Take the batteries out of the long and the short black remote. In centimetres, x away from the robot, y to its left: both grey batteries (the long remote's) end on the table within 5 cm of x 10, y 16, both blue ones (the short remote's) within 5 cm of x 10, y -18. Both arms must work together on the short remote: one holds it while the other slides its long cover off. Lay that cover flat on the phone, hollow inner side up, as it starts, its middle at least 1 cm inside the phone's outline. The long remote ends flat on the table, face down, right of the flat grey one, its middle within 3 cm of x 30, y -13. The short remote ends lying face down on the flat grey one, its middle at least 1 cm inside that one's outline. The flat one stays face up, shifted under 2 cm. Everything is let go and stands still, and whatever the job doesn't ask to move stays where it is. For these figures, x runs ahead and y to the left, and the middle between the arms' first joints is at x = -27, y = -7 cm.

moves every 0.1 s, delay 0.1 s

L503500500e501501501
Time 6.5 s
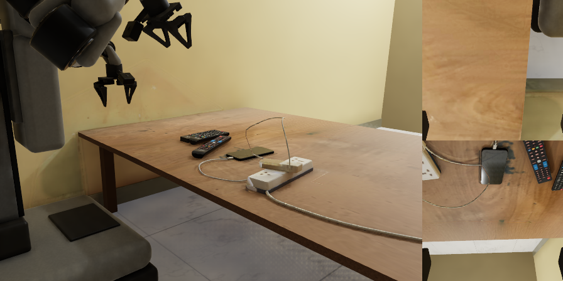C514 R483498491541583538435497576089e445495404 L419549576501600502423502436089e343462584

L511501503501500497500e505505503
L523503502502502494500e510511505
L536505504503502491500e516519507
L549505501502503488500e522526509
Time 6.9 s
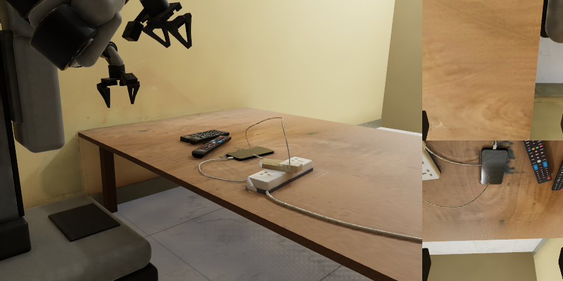C514 R483498491541583538435497576089e445495404 L426550576507600503423507437089e346466585

L560503500503503484500e526531508
L569501497503503481500e529537506
L577498494503502479500e533543503
L582493492502500477500e536547499
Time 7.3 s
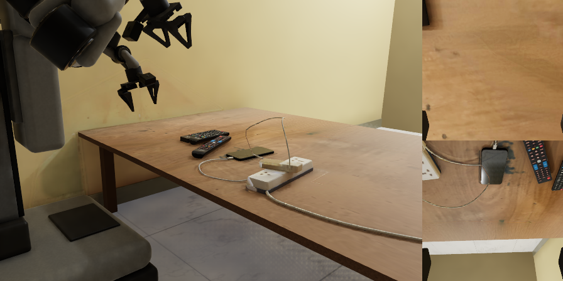C514 R483498491541583538435497576089e445495404 L447551575527596504424524439089e355477587

L584488489500498475500e537550494
L584483490498495473500e537552487
L582479492496491472500e538554481
L577476497495488473500e539553474
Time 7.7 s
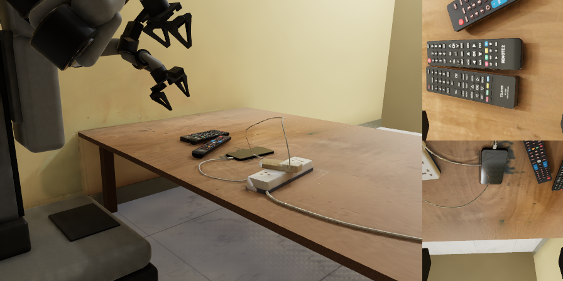C514 R483498491541583538435497576089e445495404 L480546572558581505440546435089e369496584

L569474502493484475500e539551467
L560475510491481476500e538547461
L549481516489478478500e536542456
L537490523488475482500e534537453
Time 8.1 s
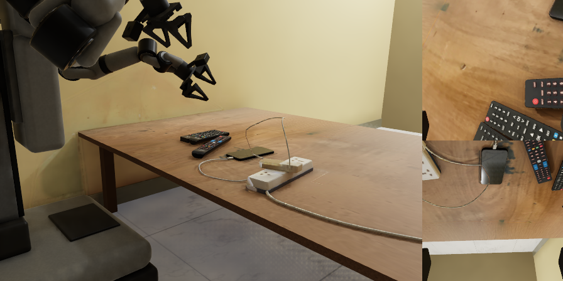C514 R483498491541583538435497576089e445495404 L509535575582556515480552417089e385517569

L526500527486473486500e533530450
L517509528485473489500e531524450
L508520527484473492500e529517450
L499530524484473495500e527512452
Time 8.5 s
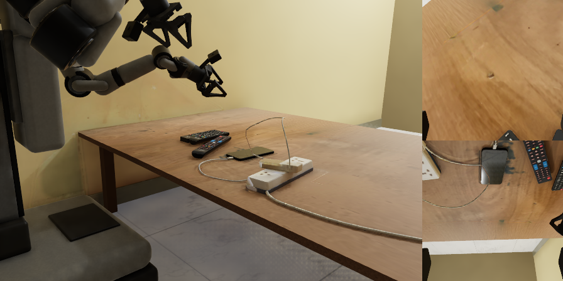C514 R483498491541583538435497576089e445495404 L516537587581547535521532408089e397527551

L493537518484474499500e524506455
L489542511484476502500e523501459
L487543504484479503500e521498464
L486542498486481504500e518496468
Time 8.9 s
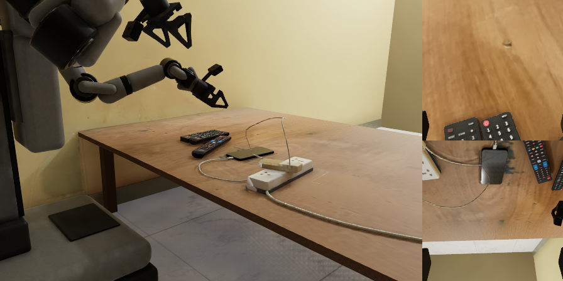C514 R483498491541583538435497576089e445495404 L513551593568556547549513414089e405529536

L485539495487484505500e515494473
L487534491489487505500e513494479
L489527492492490505500e510494484
L492520492494493504500e508495488
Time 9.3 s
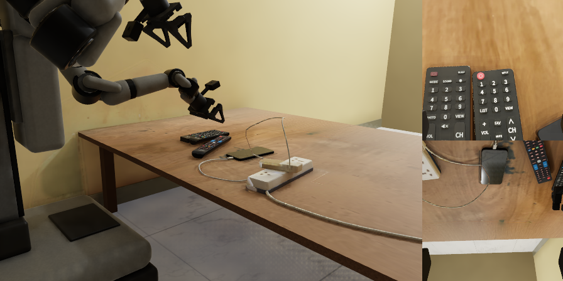C514 R483498491541583538435497576089e445495404 L508568590554569548566500425089e411527526

L494511497497496503500e505496493
L497504500e503498497
L498501502
L498501502
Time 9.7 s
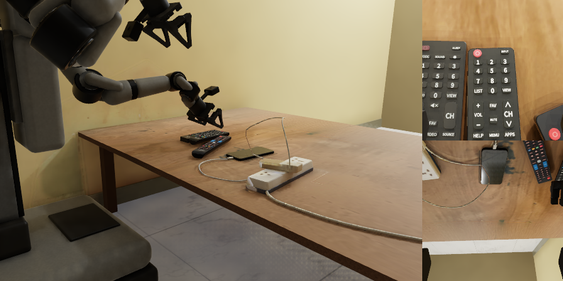C514 R483498491541583538435497576089e445495404 L507570589552572547568498427089e412526524

L497501502
L497501502
L498501501
hold
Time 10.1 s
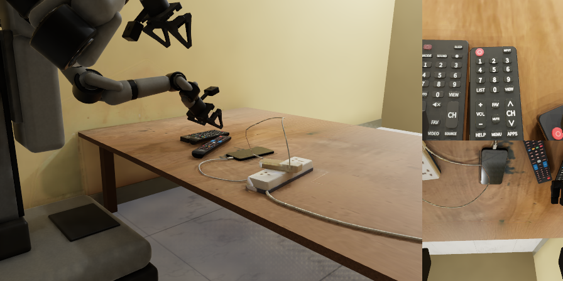C514 R483498491541583538435497576089e445495404 L506570589551572547569499427089e412526524

hold
L499503500500499501465
L500506498500500500465
L501508498501500500479
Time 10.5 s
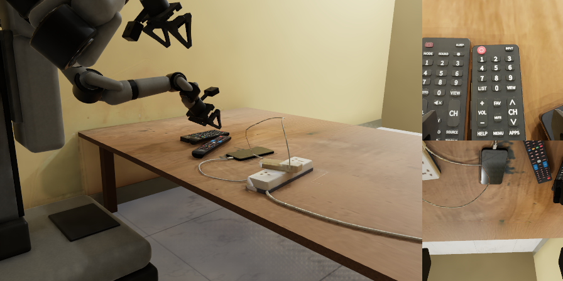C514 R483498491541583538435497576089e445495404 L506571589550572548569500428066e412526524

L501508497
L499509497
L499508499
L499508500
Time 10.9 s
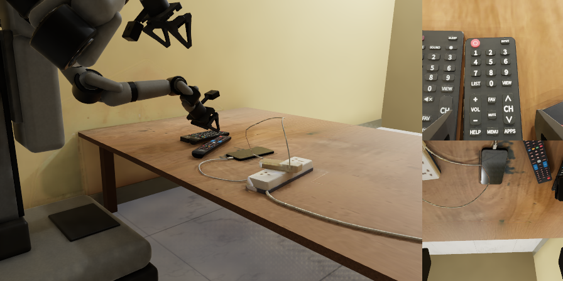C514 R483498491541583538435497576089e445495404 L506574588550572548569500428054e412526524

L500508500
L500507500
L500506501
L500504502
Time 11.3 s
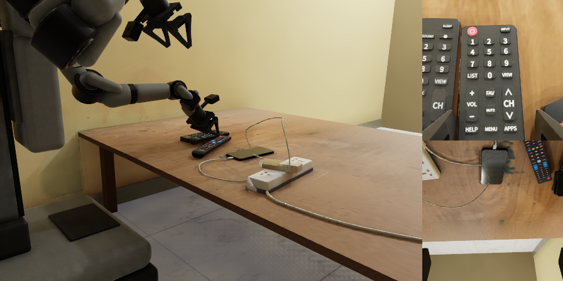C514 R483498491541583538435497576089e445495404 L506578587550572548569500428054e412527524

L500505501
L503501500
L504499498501502500500
L503497500
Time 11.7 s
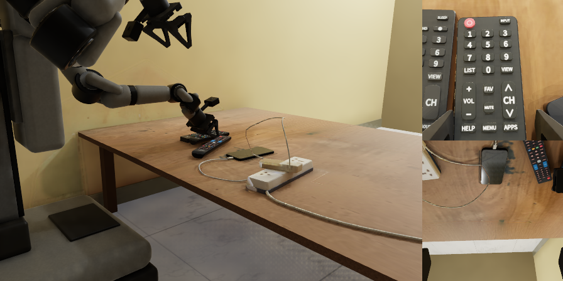C514 R483498491541583538435497576089e445495404 L506580587550572548569500428054e412526524

L504497499
L504498498500502500500
L505498496
L505498498
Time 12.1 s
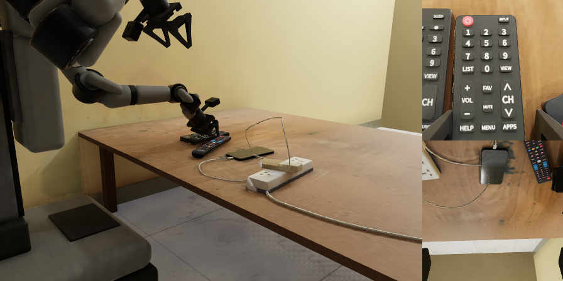C514 R483498491541583538435497576089e445495404 L506580587550573548568501427054e412526524

L504498498
L503497499
L502497500
L502498500
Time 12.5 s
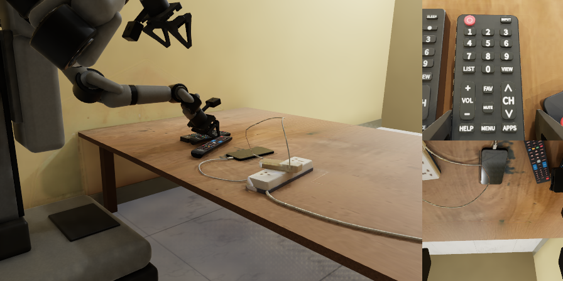C514 R483498491541583538435497576089e445495404 L507580586550573547568501427054e413526524

L502498500
L502497501
L501498501
L501498500
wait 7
L500500501500501499500
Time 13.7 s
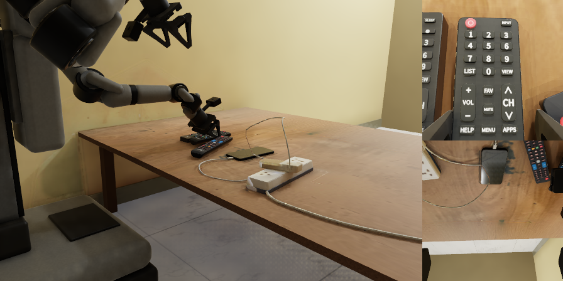C514 R483498491541583538435497576089e445495404 L507580586550573547567501426054e413526524

L500501503
L499501504
L499502504
L501500503500500499496
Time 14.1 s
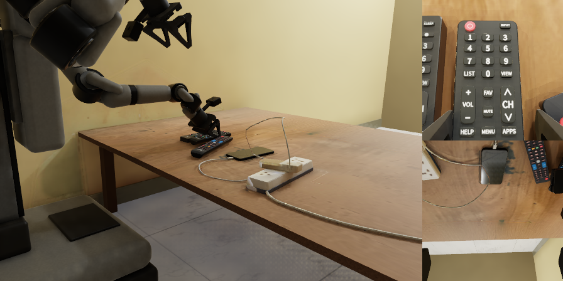C514 R483498491541583538435497576089e445495404 L508580586552572546567500425054e412526525

L500500502
L500501501499500500460
L499502500499500500460
L500501500500500500460
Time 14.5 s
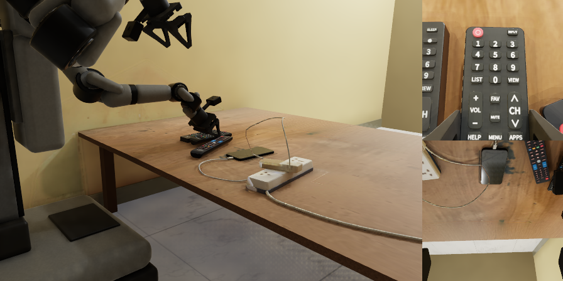C514 R483498491541583538435497576089e445495404 L508579587552572547567500425045e413526525

L500501500500500500460
L499502500499500500460
hold
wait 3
L500501500500500500514
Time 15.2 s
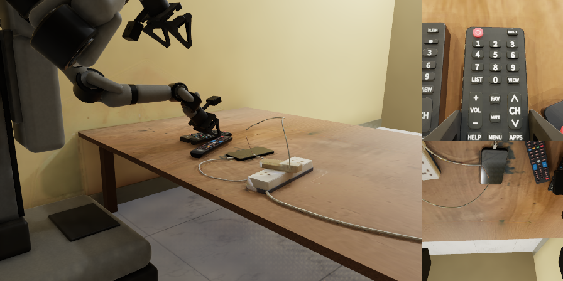C514 R483498491541583538435497576089e445495404 L508579587552571546566500425045e413526525

L500501500500500500507
L499501500500500500506
hold
L502500499
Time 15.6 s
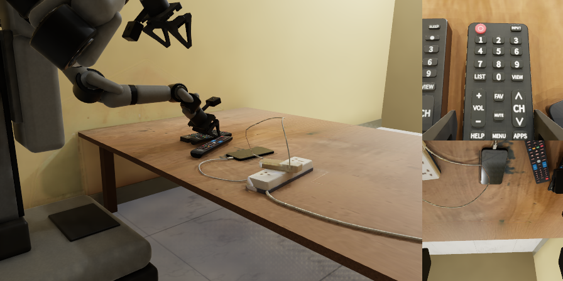C514 R483498491541583538435497576089e445495404 L507580587552572546566500425051e412526525

L501503498
L501503499
hold
hold
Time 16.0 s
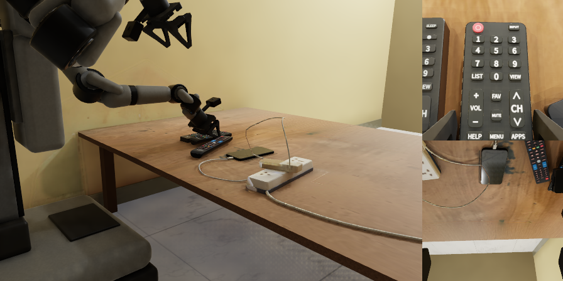C514 R483498491541583538435497576089e445495404 L508581587552572546566500425051e412526525

L501499500500500500460
L501499500500500500460
L501500500500500500460
L501500500500500500460
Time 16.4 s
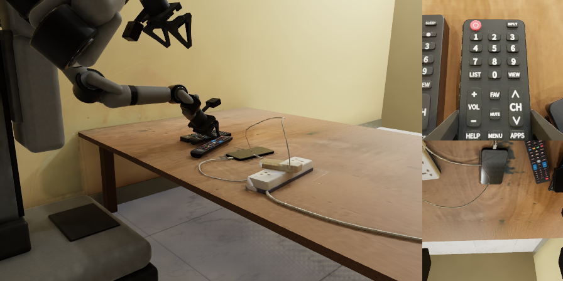C514 R483498491541583538435497576089e445495404 L508581587552572546566500425044e412526525

L500500500500500500460
hold
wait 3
R511506503508500503460 L500488500
R523511506515500506460 L500476500
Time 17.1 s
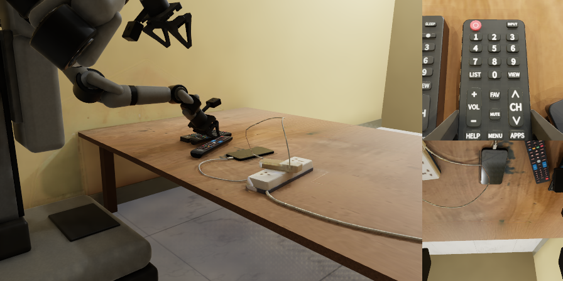C514 R484499492540582541435494576076e444496404 L507581587551572546567500425044e412526525

R529513505518501508460 L501472500498500497490
R529508505520501507460 L501475501495500495490
R530509505520501507461 L500483500490500492490
R530509505519501507477 L501489497486501489490
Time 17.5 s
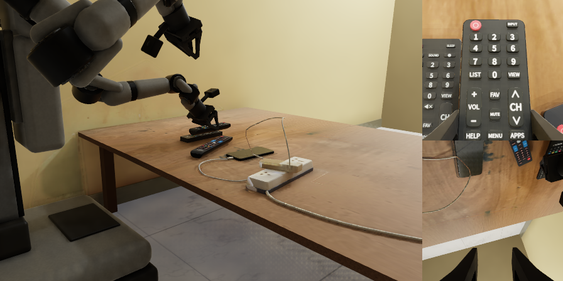C514 R495506494530573561438467571004e443504406 L507571588555572543566493426044e412527524

R530508505519501506500e502528515 L502490498484500487490
R529508506520501506500e502529518 L501491499484499487490
R530507506520501507500 L501492498484500486490
R530507505520501507500 L503489497484500485490e495504505
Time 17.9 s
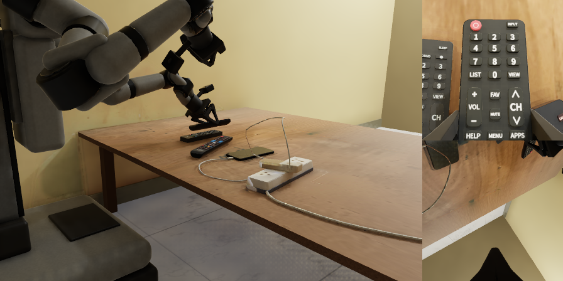C514 R507511497524558578443443559000e443515412 L507567588567568529563468429044e411528523

R530508505520501507500 L502488499484500486490e495504508
R529508506520501507500 L500490500485500488490
R529508506519501507500 L501486502485500486490
R528508507519500507500e510506515 L504483499484500485490
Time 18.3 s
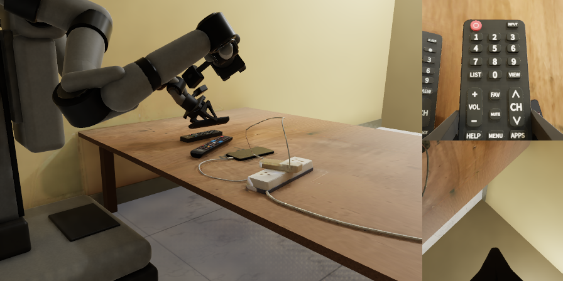C514 R518515500519537591451424542000e446522420 L506566589578561516556444440044e409529525

R522508512514501510500e511500508 L504482500485500485490e498501509
R516509517509503512500 L505481500485500485490e497502511
R507505527502504514500 L502486502486500487490
R501505532498504517500 L501487501486500487490
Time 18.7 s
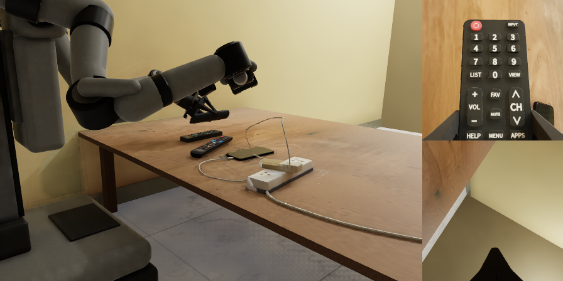C514 R524519505517526595464412531000e449523423 L506561590587549507546425452044e409529527

R496506534495504518500 L503485497485501486490
R495505535495504518500 L505482498484501485490
R495502522497501510500 L506484498491501489490e497501509
R496503521497501510500 L506484498491501490490e495503510
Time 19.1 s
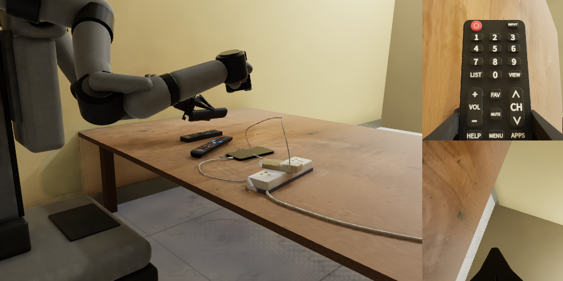C514 R523522518515535592489408537000e452521424 L505559591593536499534411469045e410528529

R496505528496503515500 L503486500488501488490
R494502523497501510500 L501489503492500492490
R496499522497502510500 L501488500491500491490
R497504529495504515500 L503485498487501487490
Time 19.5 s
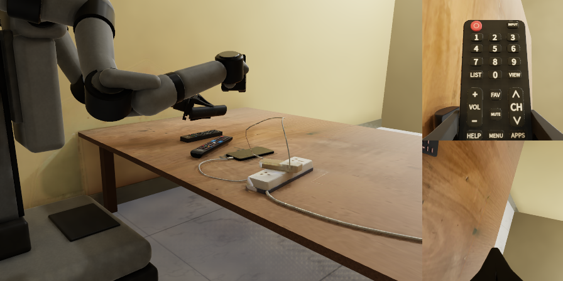C514 R523525527513542590508409541000e456520426 L505557591597525496524405481045e409528532

R493501524497500510500 L503485499491500489490e496501508
R496498522498501510500 L502486500491500490490e495502508
R496502529497504515500 L501487501488500489490
R495502523498502511500 L501490502491500491490
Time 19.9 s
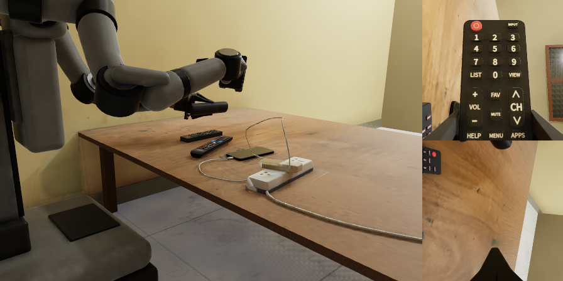C514 R520527537507548587523414545000e459518429 L506554591599512493512401494045e409528534

R497500522498502511500 L502485500491501490490
R496502529496503515500 L502481500488501487490
R495501523498502511500 L502483501491500490490e496501508
R498499522499502511500 L502485502491500490490e494502508
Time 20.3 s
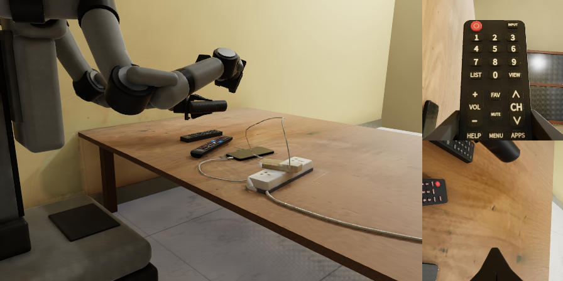C514 R517528549500552585540422548000e463519437 L505551592600498493499401510045e409527537

R498504529497504516500 L500488503488500488490
R495502524498502512500 L499490503491499491490
R496497524498502511500 L499487504492499491490
R497504528496503516500 L500483502488500487490
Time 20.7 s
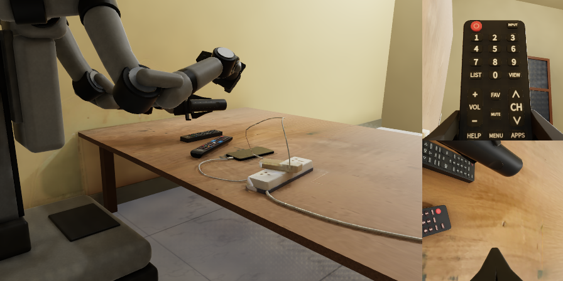C514 R517530556496555583554431549000e465519444 L505550593599489495491403521045e408527539

R494501524498501512500 L502484500491500490490
R494499525499502511500 L499487504493499491490
R497504529496504515500 L498486505490499489490e494500510
R494502525498501512500 L499488502492500491490e494501509
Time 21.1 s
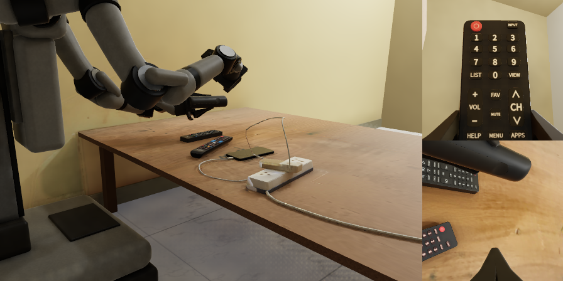C514 R516533565489558581568445549000e467519453 L505546593597476498478408533045e408525541

R493499526498501512500 L498493503495500495490
R496503529496503516500 L500492504494500494490
R494502524498502512500 L500490504495500495490
R491498524499501510500 L499490505498499496490
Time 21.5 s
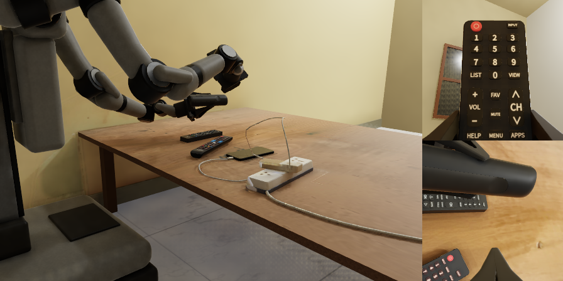C514 R515535575481559578579461548000e469517464 L505546593595470499473413542045e407525544

R495502522497502512500 L499491505498498496490
R495502524498502512500 L499491503498499496490
R493498517500500507500 L499491503498499496490
R495500513499500506500 L500491503499500496490e496502503
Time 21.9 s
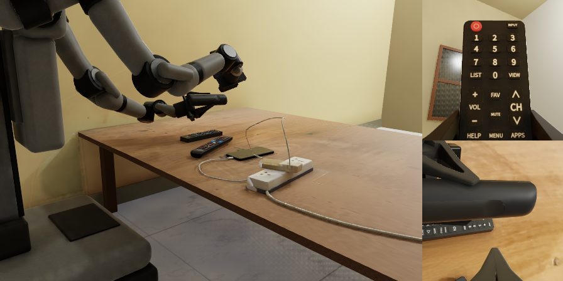C514 R513536584475558578585474546000e469515473 L505545594595469500471414542045e407525544

R496502512498500507500 L500491502499500496490e495503503
R496501513499501507500 L499494504
R495499512499500505500 L500498503
R496499509499500505500
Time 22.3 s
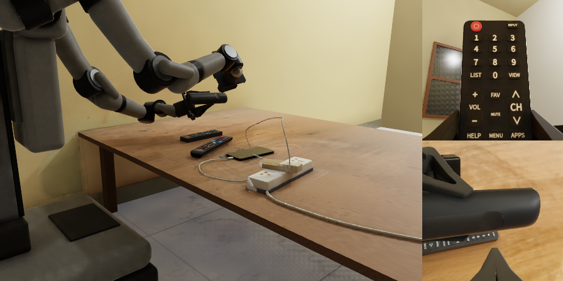C514 R513537588472557577587482545000e469513478 L505544594594466500469416544045e406525545

R497500507499500504500 L500497502
R497500507500500504500
R497500506500500504500
R497500506499500504500
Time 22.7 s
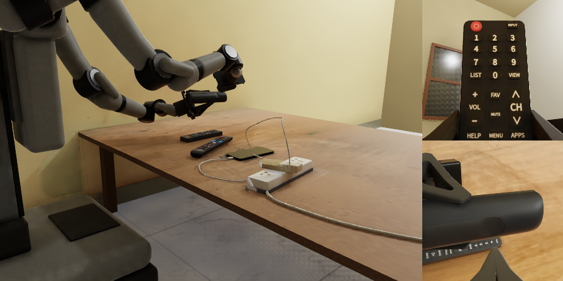C514 R512538590470557576588486545000e469512481 L504543595594465501468416543045e406525546

R498499506
R498498504
R498498502
hold
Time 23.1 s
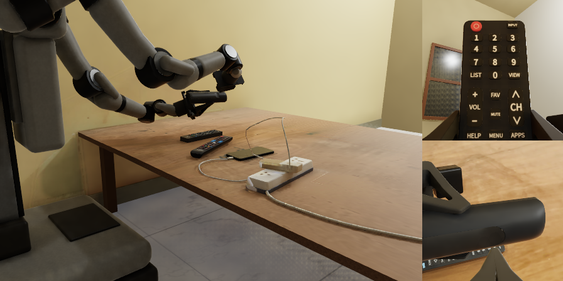C514 R511537592469557576588488545000e469511483 L504543595594465501468416544045e406525546

hold
R497507504502500502500
R494514508503499504500
R492515510503499504500
R492515509502500503500
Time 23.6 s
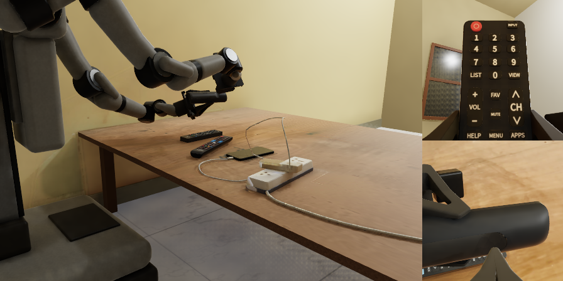C514 R509541594465554577588491546000e468511485 L504543595594465501468416544045e406525546

R494509509
R494507509
R493508509 L500499498
R493508508 L501498497
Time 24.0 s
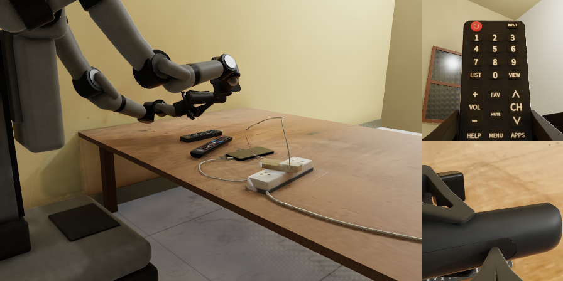C514 R508543596466552578589491545000e467512487 L504544596594466502468415543045e406526546

R493507505 L502497495
R493505503 L503496494
R490504499 L503496494
R486504496 L504494494
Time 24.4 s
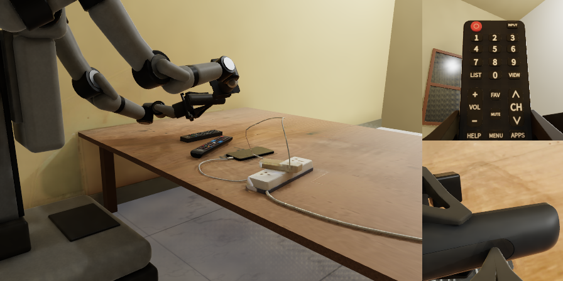C514 R508544597467552578589490544000e466513487 L503545596594466503468416543045e405526546

R484505494 L504494494
R483506493 L504494495
R483507492499498502500 L504495495
R482507492499498502500 L504495495
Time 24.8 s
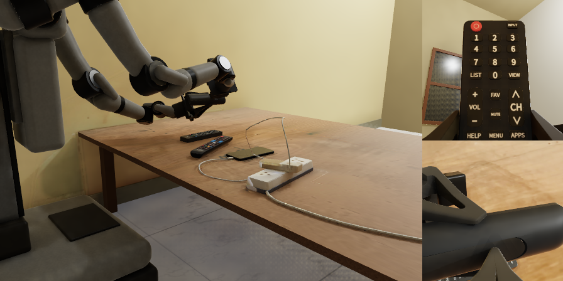C514 R505543594469553579589488543000e465516483 L503545596594466503468416544045e405526546

R482507493499498502500 L504494496
R482508494499498503500 L503494497
R484508495499498503500 L503494497
R486508497499498502500 L503495497
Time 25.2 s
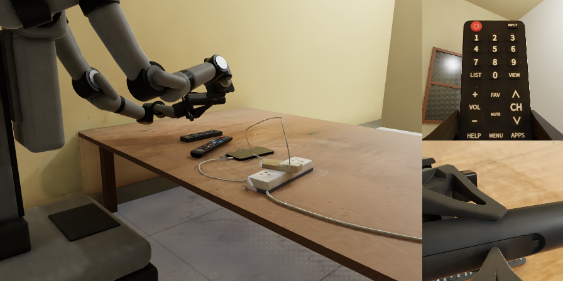C514 R503543592469553579589489543000e464519479 L503545596594466503468416544045e405526546

R486508498499498502500 L503495497
R485508497499498503500 L503495497
R484508496499498503500 L503495497
R483509496499497503500 L503496498
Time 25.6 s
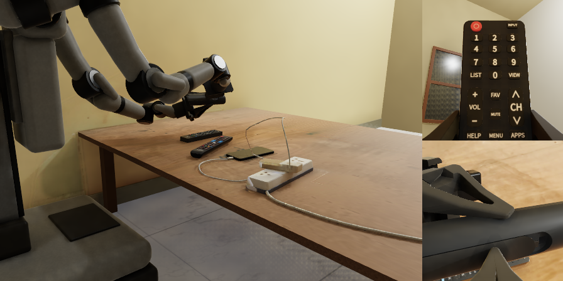C514 R502543591469553579590488543000e464520478 L503545595594466502469416544045e405526546

R485509498499497502500 L503496498
R486509499499497503500 L502496498
R486510500499498503500 L502496499
R486509500499498503500 L502497498
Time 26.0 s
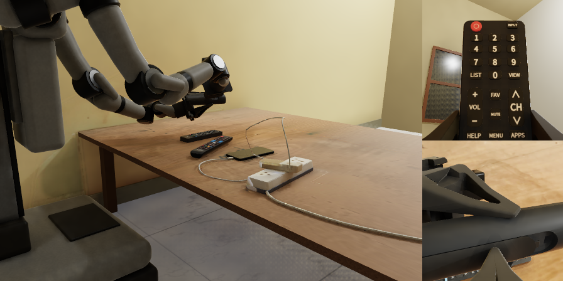C514 R501543590469553579589488543000e464521476 L504545595594466502469416544045e405526546

R486510500499497503500 L502497498
R486510500499497503500 L502497498
R486508500499497503500 L502497498
R486508500499497503500 L502497498
R486509500499497503500 L502497498
R484509498499497503500 L502497498
R482508497499497503500 L502497498
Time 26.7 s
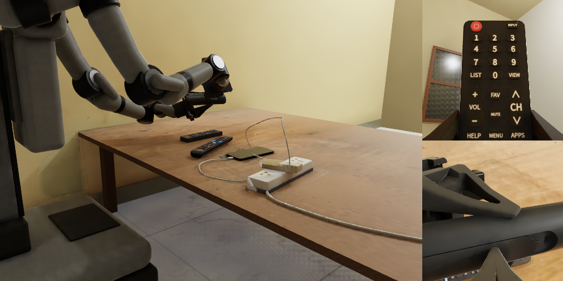C514 R501543590469553579590488543000e464521476 L504545595594466502469416544045e405526546

R482510496499497503500 L502497498
R482510497499497503500 L502497498
R482510497499497503500 L502497498
R481509497499497503500 L502497498
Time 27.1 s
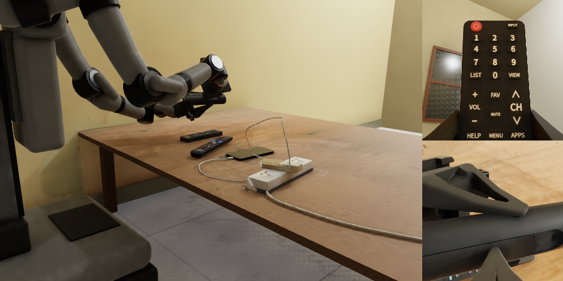C514 R500543588469553579589487543000e463522474 L504545595594466502469416544045e405526546

R482510498498497503500 L502497499
R484510499498497504500 L502497499
R485509500499497504500 L502497499
R485508501499497503500 L502496499
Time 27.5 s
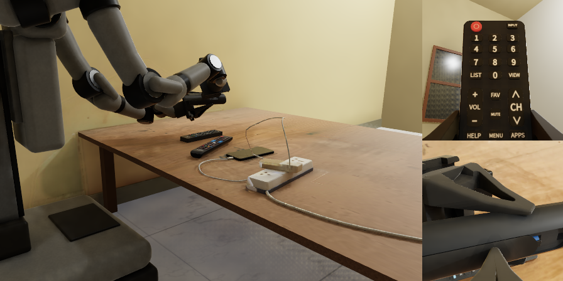C514 R499543588470553579590488543000e463523473 L504545595594466502469416544045e405526546

R485508501499497503500 L502496499
R485508501499497503500 L502496499
R485508501499497503500 L502497499
R485508501499497503500 L502497499
R485508501499497503500 L502496499
R492501496498498501500 L502496500
R499492492497499500500 L501497499499501498490
R499489490497499495534 L501497500499501497490
R500489489498499490534 L498500502499501498490
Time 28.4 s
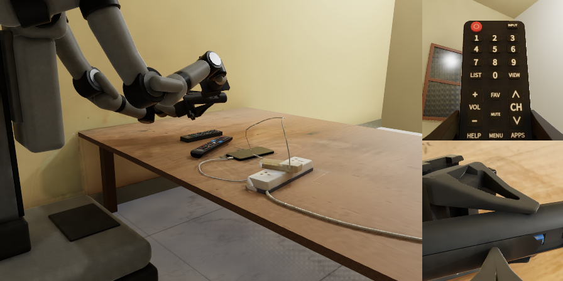C514 R499540585471555578589487543007e464522471 L505542594593463500467417545045e406525547

R494494489498499484527 L496504505498500499490
R492500489498500481508 L495506505498499499490
R492503488499500480500 L495506505
R492503487499501480500 L495507506
